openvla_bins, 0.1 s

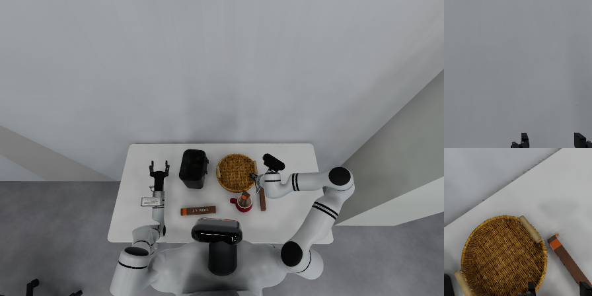R 175 157 1103, 0 12 99, 84 53 -6, 58. L -319 80 1148, -4 -97 23, 100 -2 7, 62. Camera 1269, -2 -49 -87

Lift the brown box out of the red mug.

121 135 122 122 133 130 233 128 128 128 128 128 128 255
